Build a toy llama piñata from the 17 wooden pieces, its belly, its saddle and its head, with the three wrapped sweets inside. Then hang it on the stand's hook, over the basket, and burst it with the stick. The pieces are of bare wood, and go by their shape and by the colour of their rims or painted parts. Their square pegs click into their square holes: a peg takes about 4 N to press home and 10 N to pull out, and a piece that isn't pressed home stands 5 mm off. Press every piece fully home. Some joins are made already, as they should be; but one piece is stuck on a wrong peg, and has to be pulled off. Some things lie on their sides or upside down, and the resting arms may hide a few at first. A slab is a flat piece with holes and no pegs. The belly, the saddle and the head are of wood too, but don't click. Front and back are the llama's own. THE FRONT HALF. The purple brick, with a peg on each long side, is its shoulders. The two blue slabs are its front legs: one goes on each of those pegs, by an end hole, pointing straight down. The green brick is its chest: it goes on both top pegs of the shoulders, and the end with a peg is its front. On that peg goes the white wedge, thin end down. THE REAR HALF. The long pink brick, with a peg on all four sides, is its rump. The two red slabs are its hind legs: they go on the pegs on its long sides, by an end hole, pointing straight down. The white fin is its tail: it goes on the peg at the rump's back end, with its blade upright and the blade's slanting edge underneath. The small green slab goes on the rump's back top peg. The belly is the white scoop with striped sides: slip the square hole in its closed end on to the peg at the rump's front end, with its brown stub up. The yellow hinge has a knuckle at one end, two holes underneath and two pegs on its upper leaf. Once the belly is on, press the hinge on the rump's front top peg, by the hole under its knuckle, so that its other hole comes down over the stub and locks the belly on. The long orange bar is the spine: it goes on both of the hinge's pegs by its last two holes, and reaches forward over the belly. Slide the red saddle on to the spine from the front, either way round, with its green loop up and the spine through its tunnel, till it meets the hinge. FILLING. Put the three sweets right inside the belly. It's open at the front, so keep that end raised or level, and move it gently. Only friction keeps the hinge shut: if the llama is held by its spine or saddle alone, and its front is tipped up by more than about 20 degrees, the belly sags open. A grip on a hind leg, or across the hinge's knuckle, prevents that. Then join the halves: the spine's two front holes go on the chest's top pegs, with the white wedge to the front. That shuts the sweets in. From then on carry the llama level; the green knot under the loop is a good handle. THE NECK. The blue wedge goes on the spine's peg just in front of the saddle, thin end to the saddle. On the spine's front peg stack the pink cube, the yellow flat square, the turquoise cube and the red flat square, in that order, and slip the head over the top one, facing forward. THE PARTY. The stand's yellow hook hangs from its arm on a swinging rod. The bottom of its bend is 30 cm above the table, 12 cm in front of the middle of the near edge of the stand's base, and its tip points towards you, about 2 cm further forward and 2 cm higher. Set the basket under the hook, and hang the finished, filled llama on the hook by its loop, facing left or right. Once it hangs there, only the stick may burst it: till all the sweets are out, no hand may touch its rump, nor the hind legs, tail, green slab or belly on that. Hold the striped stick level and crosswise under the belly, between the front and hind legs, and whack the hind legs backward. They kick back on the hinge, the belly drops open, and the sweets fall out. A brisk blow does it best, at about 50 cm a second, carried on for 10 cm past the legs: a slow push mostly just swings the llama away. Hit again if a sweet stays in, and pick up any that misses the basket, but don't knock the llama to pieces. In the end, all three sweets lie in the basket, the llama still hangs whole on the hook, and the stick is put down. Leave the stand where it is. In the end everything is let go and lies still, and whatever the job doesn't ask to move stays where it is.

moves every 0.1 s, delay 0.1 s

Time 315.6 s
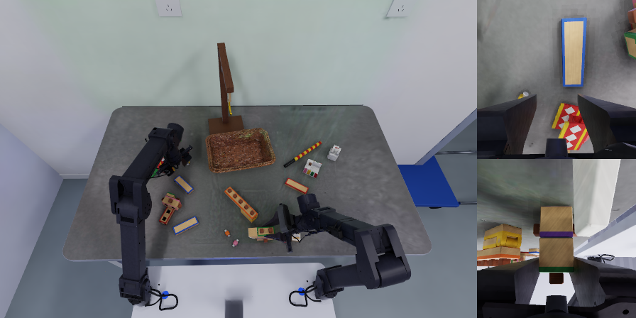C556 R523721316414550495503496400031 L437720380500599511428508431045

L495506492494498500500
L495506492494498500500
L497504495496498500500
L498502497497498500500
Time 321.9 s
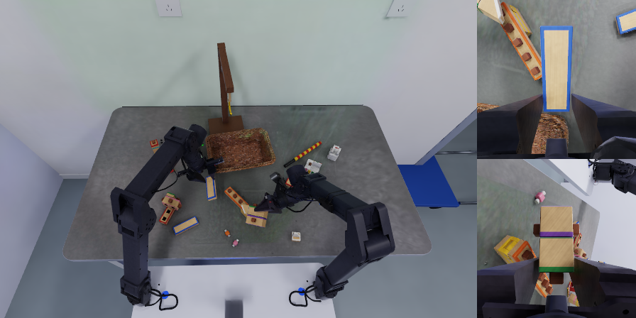C556 R516709335416552485449415488031 L472700358534594495407533486031

R478485521486500505490 L520477479503514492490
R480486517488500506490 L517480481503512493490
R480487514488500505490 L517481481502512493490
R480489514487499505490 L515482482502512493490
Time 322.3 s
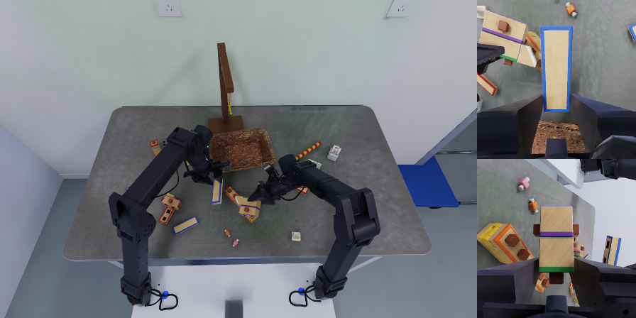C556 R510707343416550479449414501031 L479694352540591492408540501031

R480490514488499505490 L515482481502512493490
R486490508491500505490 L511485487502508494490
R487488505493500505490 L510492490502506495490
R486487505494500505490 L510496491502505496490
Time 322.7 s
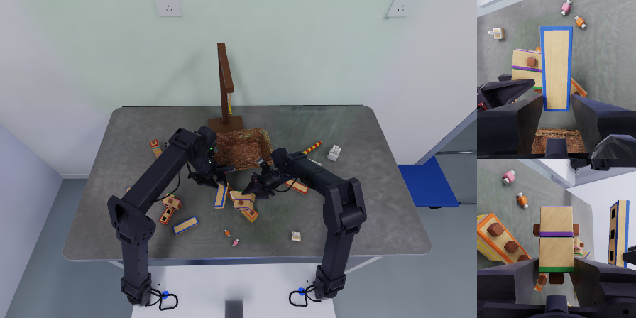C556 R505707348416548474448415510031 L484691347544589488412545511031

R486487504494499505490 L511497491502505496490
R488488503495499505490 L510497493502504495490
R490488502495500505490 L508497495502504496490
R490489502496500505490 L508496495502504496490
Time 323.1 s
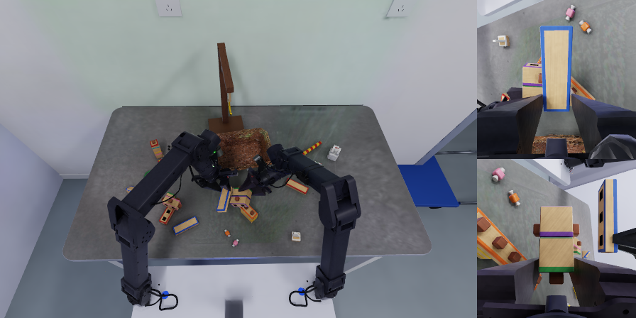C556 R502705350416547472448416514031 L487692344546588486413547515031

R489489502496500505490 L508496495502504496490
R489489502496499505490 L508497495502503496490
R491489501496499505490 L506496497502503497490
R494490499497500505490 L504495498502502497490
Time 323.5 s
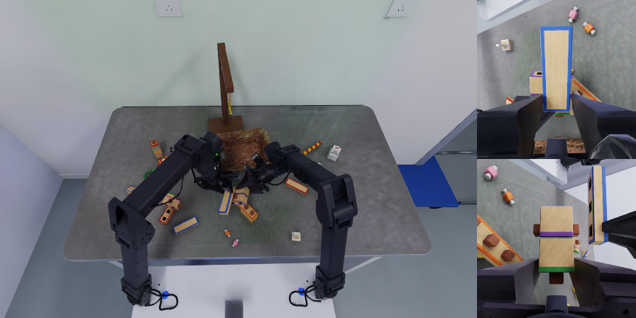C556 R500704352416547471448416516031 L489692342547587485415549518031

R495491498498500505490 L503494499501501497490
R495491498498500506490 L502494499
R495491498499499506490 L502494500
R495491499499499506490 L502495500
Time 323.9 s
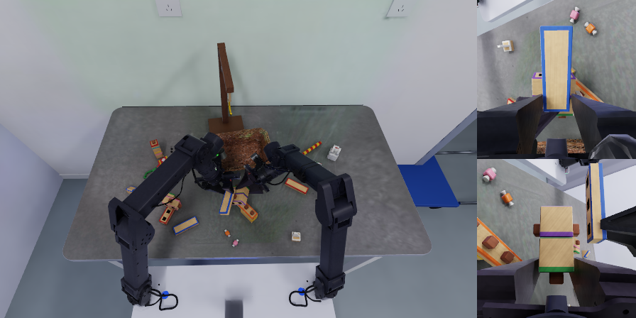C556 R500705351416546471448417518031 L489692342547587485415549519031

R495491499499499505490 L502495500
R495491499499499505490 L502495500
R495491499499499505490 L502495500
R495492499499499505490 L502495500
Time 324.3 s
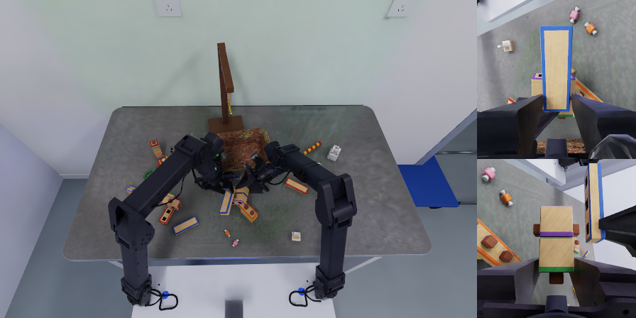C556 R500704352416546471448417518031 L489692342547587485415549519031

R495492499499499506490 L501495500
R495493498499499506490 L500497500
R495492498499500505490
R495492499499500505490
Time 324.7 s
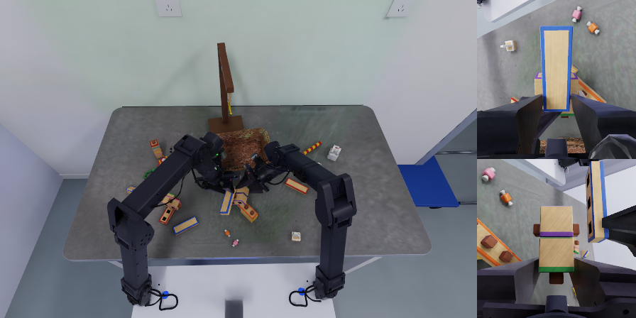C556 R500704352416546470448417518031 L490691342548586486416550520031

R495491499499499505490
R495491499499499505490
R495492499500499505490
R495493499499499505490
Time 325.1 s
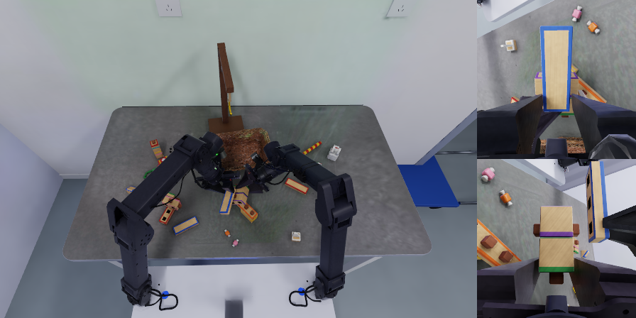C556 R500704352416546471448417518031 L490691342549586486416551520031

R495493499499499505490
R495492498499499505490
R495492498499499505490
R495492499499499505490
R495492499500499505490 L502500499
R495492498500499505490 L503501499
R495492498499499505490 L502501499
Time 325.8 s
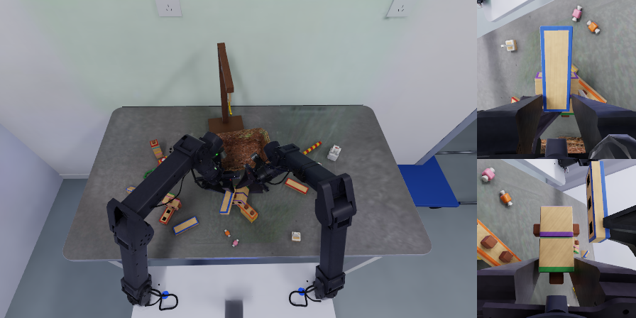C556 R500704352416546470448417518031 L490691342549586486416551520031

R496493498499499505490
R496492499499499505490
R495492499500500505490
R495492499500500505490
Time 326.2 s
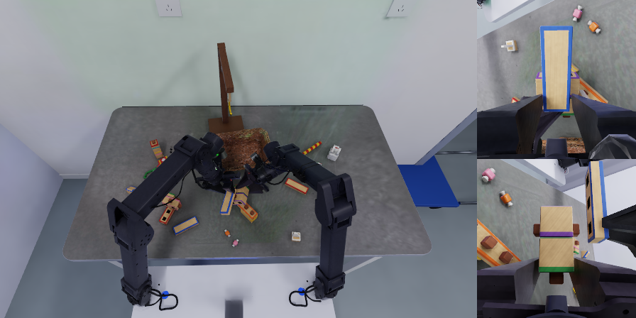C556 R500704352416546470448417518031 L490691342549586486416551520031

R495492499499500505490
R495492499499499505490
R496492499499499505490
R496492499499499505490
